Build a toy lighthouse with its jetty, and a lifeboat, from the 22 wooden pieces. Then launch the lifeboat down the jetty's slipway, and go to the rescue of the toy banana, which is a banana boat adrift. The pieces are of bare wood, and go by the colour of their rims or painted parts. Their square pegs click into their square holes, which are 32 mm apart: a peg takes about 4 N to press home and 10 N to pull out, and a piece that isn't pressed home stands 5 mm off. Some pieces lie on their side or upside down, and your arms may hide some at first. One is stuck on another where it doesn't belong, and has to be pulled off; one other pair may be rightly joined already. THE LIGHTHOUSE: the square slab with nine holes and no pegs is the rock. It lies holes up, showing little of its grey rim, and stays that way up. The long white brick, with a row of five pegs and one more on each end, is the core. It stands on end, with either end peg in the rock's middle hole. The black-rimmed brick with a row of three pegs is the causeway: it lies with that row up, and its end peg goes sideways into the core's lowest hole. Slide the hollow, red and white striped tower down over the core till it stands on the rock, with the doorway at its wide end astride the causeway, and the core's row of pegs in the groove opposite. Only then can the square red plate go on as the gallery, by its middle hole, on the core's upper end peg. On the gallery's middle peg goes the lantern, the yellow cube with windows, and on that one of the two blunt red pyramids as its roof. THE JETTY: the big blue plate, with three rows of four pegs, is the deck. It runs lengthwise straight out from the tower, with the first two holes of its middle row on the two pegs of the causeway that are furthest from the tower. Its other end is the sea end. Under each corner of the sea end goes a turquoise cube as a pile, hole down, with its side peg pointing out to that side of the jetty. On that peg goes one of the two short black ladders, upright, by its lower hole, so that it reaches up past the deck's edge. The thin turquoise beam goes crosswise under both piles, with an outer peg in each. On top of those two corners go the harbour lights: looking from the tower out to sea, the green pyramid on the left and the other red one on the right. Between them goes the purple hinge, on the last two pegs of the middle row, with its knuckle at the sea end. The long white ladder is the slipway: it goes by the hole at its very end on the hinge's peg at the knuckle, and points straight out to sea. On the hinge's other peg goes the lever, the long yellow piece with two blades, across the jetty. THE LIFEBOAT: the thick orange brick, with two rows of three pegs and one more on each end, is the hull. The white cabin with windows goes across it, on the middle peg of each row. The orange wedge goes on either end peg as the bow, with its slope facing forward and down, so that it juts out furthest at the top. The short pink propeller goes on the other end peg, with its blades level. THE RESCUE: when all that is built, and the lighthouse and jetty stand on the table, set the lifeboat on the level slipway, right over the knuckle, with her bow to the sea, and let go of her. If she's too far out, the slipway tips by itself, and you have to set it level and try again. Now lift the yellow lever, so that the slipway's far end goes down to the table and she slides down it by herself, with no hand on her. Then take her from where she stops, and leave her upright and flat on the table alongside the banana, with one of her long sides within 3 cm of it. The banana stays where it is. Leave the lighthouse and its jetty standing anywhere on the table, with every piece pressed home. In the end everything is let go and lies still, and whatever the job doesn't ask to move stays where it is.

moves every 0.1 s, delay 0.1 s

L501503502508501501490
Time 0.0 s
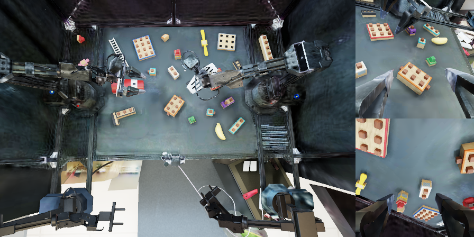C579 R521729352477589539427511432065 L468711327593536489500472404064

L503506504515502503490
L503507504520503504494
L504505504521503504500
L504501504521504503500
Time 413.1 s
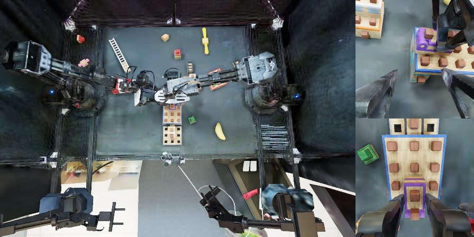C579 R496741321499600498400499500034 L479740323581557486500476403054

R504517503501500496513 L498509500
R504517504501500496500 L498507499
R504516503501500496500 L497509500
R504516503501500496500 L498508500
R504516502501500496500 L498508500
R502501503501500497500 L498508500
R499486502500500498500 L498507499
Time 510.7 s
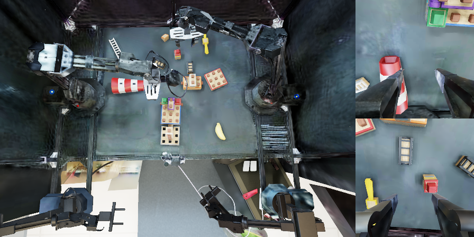C579 R512734394499600499401499488053 L467725327491600499505500400038

R499501502
R497500502
R498500502
hold
R498500503
R499501502
R506506491494501500500
R513510479488502500500
R517513473485504500500
R516510475486504500500
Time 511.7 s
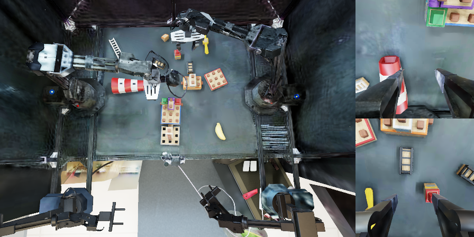C579 R515738387500599488400498490053 L467725327491600499505500400038

R513507482489503500500
R510508486492502500500
R507510490495501500500
R505510492497501500500
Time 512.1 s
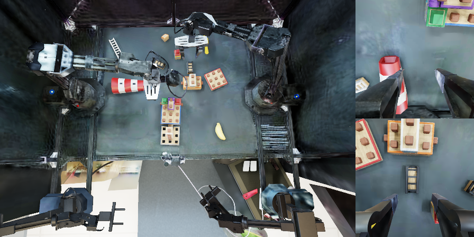C579 R518742381500598478400499493053 L467725327491600499505500400038

R504509494497501500500
R503507494
R502506496498500500500
R502505495498500500500
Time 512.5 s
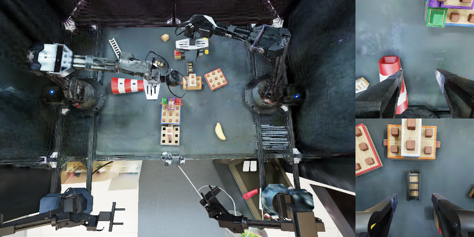C579 R519745379500597476400499495053 L467725327491600499505500400038

R502506495
R504508495497500499500
R503505496
R502504497
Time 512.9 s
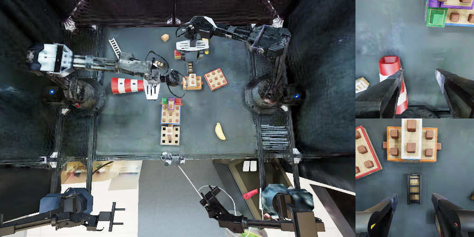C579 R520746377500597474400498496053 L467725327491600499505500400038

R502504498
R503504499
R502503499
R501503499
R502503499
R502503500
R501502499
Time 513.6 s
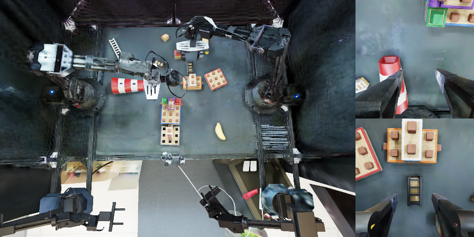C579 R520746377500596473400498495053 L467725327491600499505500400038

R502503499
R502502500
R501502500
R501502499
R501502500
R501503499
R501503500
R501502500
R501503500
R501503500
R502503500
R501503500
R501502499
R495495511505497500500
R489487524510494501500
R484479531514493501500
R483478533515493501500
R483476532515494501500
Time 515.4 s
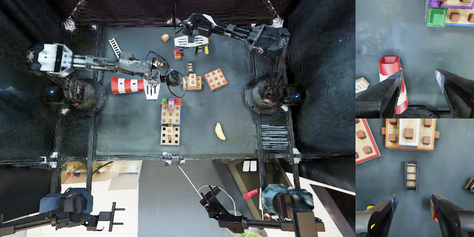C579 R516741386500599487401498489053 L467725327491600499505500400038

R483475532515495501500
R489483521510496500500
R494491510505498500500
R497498503
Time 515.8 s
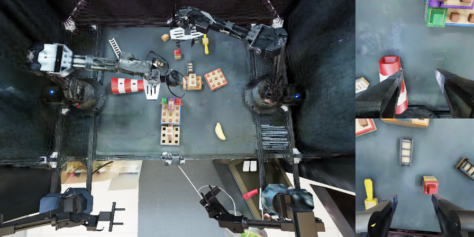C579 R512734393499600499401499485053 L467725327491600499505500400038

R497499502
R497499502
R497499501
R498499502
R497499502
R497499502
R497498502
R498500502
R498499501
hold
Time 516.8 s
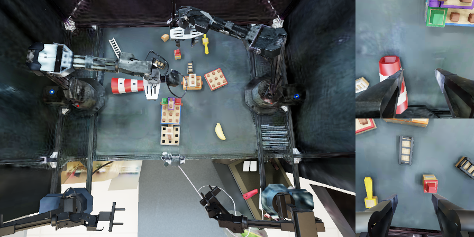C579 R512734394499600499401499485053 L467725327491600499505500400038

R498499501
R498499501
R498499501
R498500501
hold
hold
R498501500
hold
R498500500
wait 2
R498500500
R505504490494503500500
R512509477488506500500
R518515470484508500500
R518510473485509500500
R514506480489508500500
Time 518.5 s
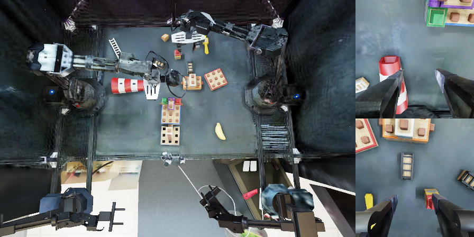C579 R516739385499599484400498491053 L467725327491600499505500400038

R511507486493506500500
R508508488495504500500
R507509490496503500500
R506509492497503500500
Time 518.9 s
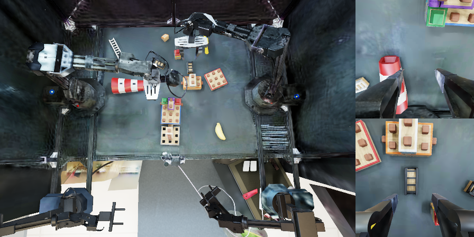C579 R518743380499597477400498495053 L467725327491600499505500400038

R505507493498502499500
R505505493498502499500
R504505493498502499500
R505507493497502499500
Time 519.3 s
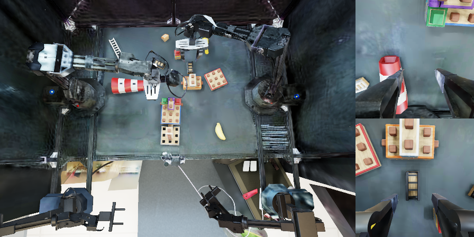C579 R519745379499597475400498496053 L467725327491600499505500400038

R504507492497502499500
R504505494
R503504496
R504503496
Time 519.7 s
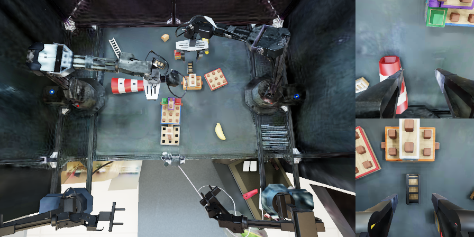C579 R519746378499597474400498497053 L467725327491600499505500400038

R504503496
R503502497
R503501497
R503502497
R503502498
R503502497
R503502497
R501501497
R502501497
R502501497
R502501497
R501499498
R502502497
R501501497
R502501498
R502501497
R502501497
R496492510505498500500
R491484521510495501500
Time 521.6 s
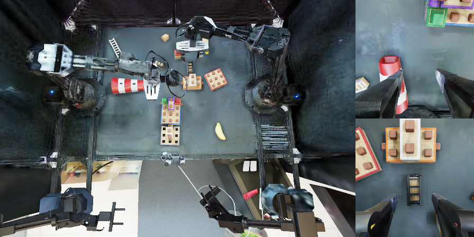C579 R520746378500597475400499497053 L467724327491600499505500400038

R485477530513494502500
R483474531514494502500
R484474532515495501500
R484473533516495501500
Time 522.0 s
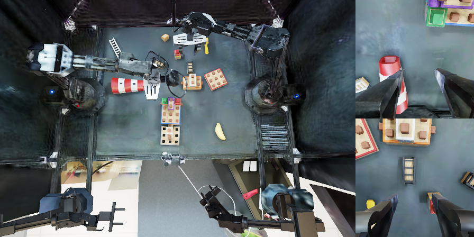C579 R515738388499600490400498491053 L467724327491600499505500400038

R489482521511496501500
R494491511505498500500
R497496505
R498498503
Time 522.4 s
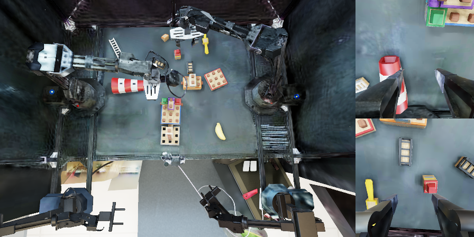C579 R512734393499600499401499488053 L467724327491600499505500400038

R497499502
R498499502
R497498502
R498498503
R498499502
R497498502
R497499502
R497498502
R498498502
R498498502
R498497503
R498499502
R497499501
R498498503
R498499502
R498499503
R498498502
R498498504
R499499501
R498499501
R498499502
R497499501
R498498502
R498498503
R498499501
R497498501
R498498501
R498499502
R497498501
R498498502
R498498502
R498499502
R498498502
R498498502
R498498502
R499499502
R506504491495502501500
R512509481489505502500
R517511474486506501500
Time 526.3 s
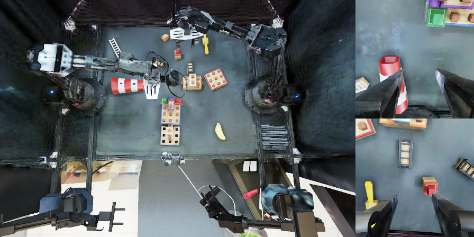C579 R513736389499600492401498489053 L467724327491600499505500400038

R516508476487506501500
R513506482490504501500
R508507486493502501500
R505508491496502501500
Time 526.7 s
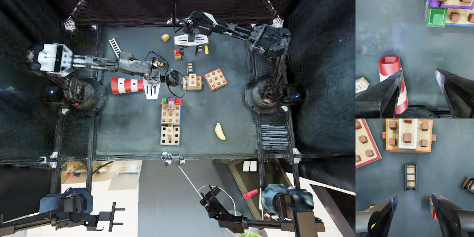C579 R518741381499598479400498494053 L467724327491600499505500400038

R505509493497502501500
R504507495
R503504496498501501500
R502503496
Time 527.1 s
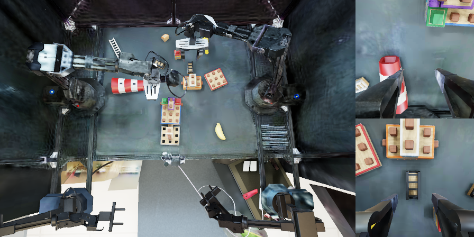C579 R519744379499597476400498496053 L467724327491600499505500400038

R502504496498500500500
R503505495
R502506495
R502504497
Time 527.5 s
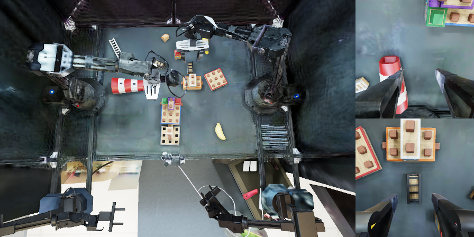C579 R520746378499597475400498497053 L467724327491600499505500400038

R502503498
R501501498
hold
hold
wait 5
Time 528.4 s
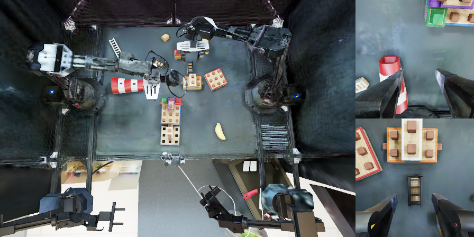C579 R520746377499597474400498496053 L467724327491600499505500400038

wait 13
R492489518507497500500
R484477535514494501500
R478467547520492501500
R478466549521493500500
R485479533514495499500
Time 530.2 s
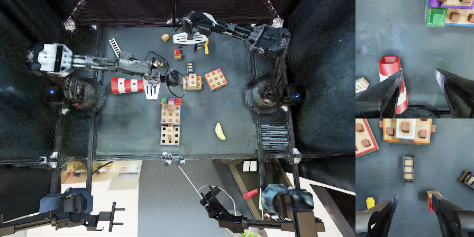C579 R514736390498600494401497488053 L467724327491600499505500400038

R492491516507498500500
R498500506
R498501504
R497500503
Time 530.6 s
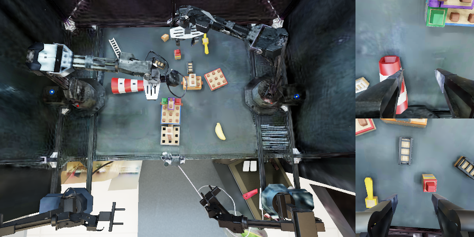C579 R512733394498600499401497486053 L467724327491600499505500400038

R498501504
R498503503
R498502503
R498502502
R498502503
R498501504
R499501504
R498501503
R498501503
R498501503
R499502503
R506507493494502499500
R512513481488504499500
R517518473485505498500
R517514475486506499500
R513509482489505500500
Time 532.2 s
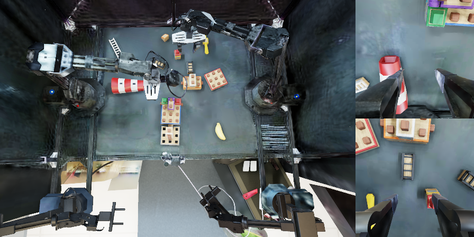C579 R516738385500599484400498490053 L467724327491600499505500400038

R509511488493504500500
R507511492495503500500
R504511493496502500500
R504510496497502500500
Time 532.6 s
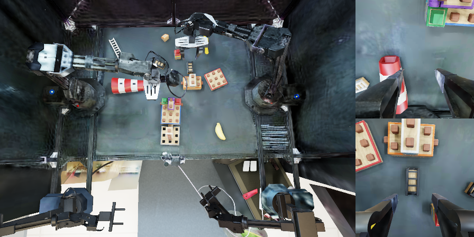C579 R518742380499597477400498493053 L467724327491600499505500400038

R504509496
R504509498498502499500
R503508497
R503509496
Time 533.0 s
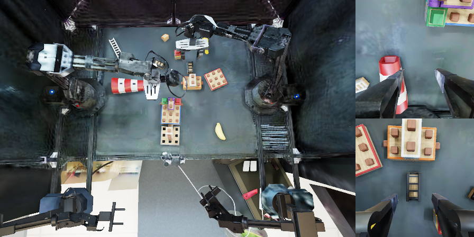C579 R519745378499597475400498494053 L467724327491600499505500400038

R502509496498501499500
R503508498
R502505498
R502505499
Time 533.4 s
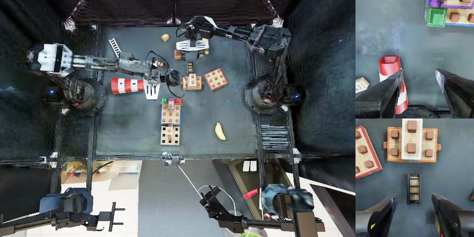C579 R520746377499597474400498495053 L467724327491600499505500400038

R502504499
R501504500
R501503500
R501503500
R501504500
R501504500
R501503501
R502504500
R502503501
R501504500
R501504501
R501504500
R502505500
R502504501
R502504500
R493492517507497499500
R485480534514493500500
R478469546520492501500
R477466548521493501500
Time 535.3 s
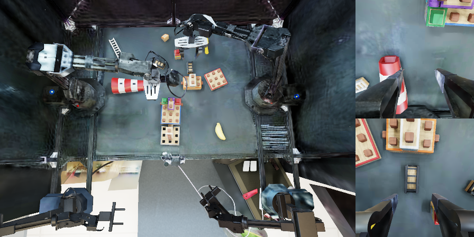C579 R516740386499599487401498489053 L467724327491600499505500400038

R485478532514496500500
R494493516507498499500
R496500506
R497502503
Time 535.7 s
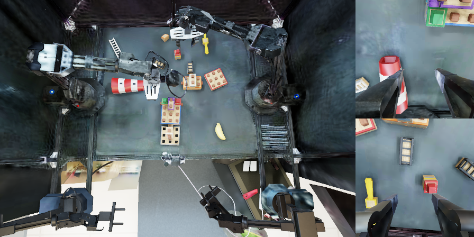C579 R513734393499600499401499485053 L467724327491600499505500400038

R497502504
R497501503
R498503504
R498503503
R497502503
R498502503
R498503503
R498502503
R497501502
R497501503
R497501502
R498502503
R498502503
R498502503
R497502503
R498502503
R498503503
R498503503
R498502504
R498503503
R499503503
R498502503
R498503503
R498502503
R498503503
R498503502
R498503502
R499502503
R497503502
R498503503
R498503502
R498502503
R498503503
R498502504
R497502502
R499502503
R505507492494503499500
R512512481488506500500
R516516473485507499500
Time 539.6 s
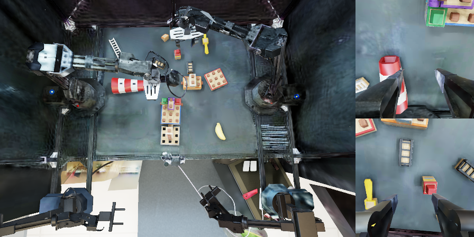C579 R513736390499600493401498486053 L467724327491600499505500400038

R517513475486507499500
R513509481489506499500
R509510487493505499500
R507512491495503500500
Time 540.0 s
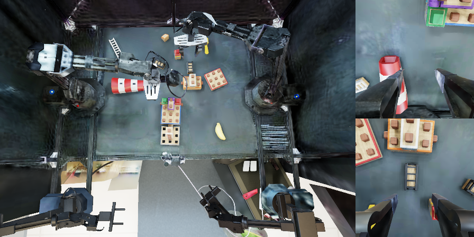C579 R518740381500598479400498491053 L467724327491600499505500400038

R505511494496503500500
R504509496497502500500
R503508497
R504508497498501499500
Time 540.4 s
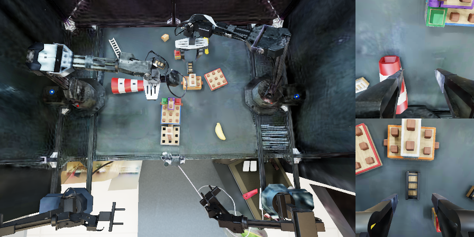C579 R519744379500597476400498493053 L467724327491600499505500400038

R503507497
R503509496498501499500
R503509496
R502507497
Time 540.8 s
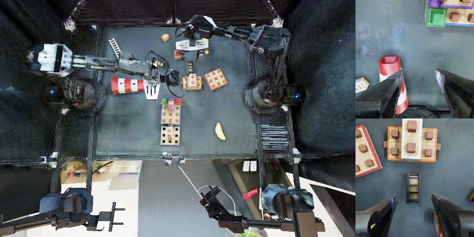C579 R519746377500597474400498494053 L467724327491600499505500400038

R502505498
R501502499
R501503499
R502502500
R501503500
R501502500
R501502500
R501503499
R501503500
hold
R501502500
hold
R501502501
R501502499
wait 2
R492489519506497500500
R483477536514494501500
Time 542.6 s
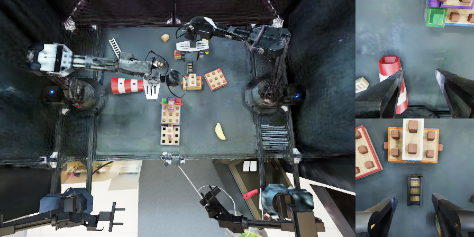C579 R519746378500597475400499493053 L467724327491600499505500400038

R478466547520493502500
R477461549522493502500
R485475533515495501500
R491487516508497501500
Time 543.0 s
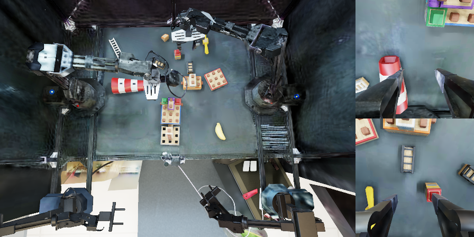C579 R513735393499600497401499486053 L467724327491600499505500400038

R496497506
R496498503
R495498502
R496498502
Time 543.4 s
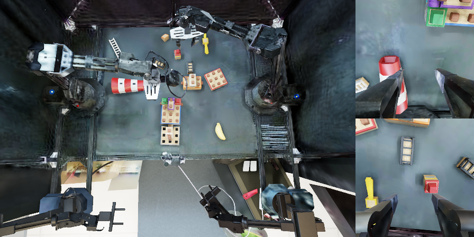C579 R512734394499600498401499485053 L467724327491600499505500400038

R496499503
R496498503
R497498502
R497498502
R496497503
R497499504
R497498502
R497498502
R497499502
R497498503
R503503491495503501500
R510508480489506501500
R514511474486508500500
R514508476487508501500
R512505483490506501500
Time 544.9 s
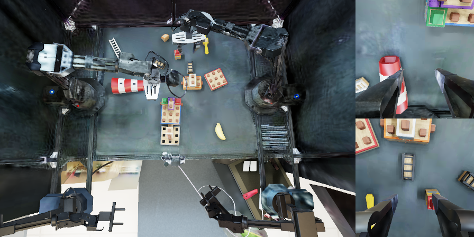C579 R516739385500599484401498490053 L467724327491600499505500400038

R508506487494504501500
R505507491496503500500
R503507494498502500500
R502507494498501500500
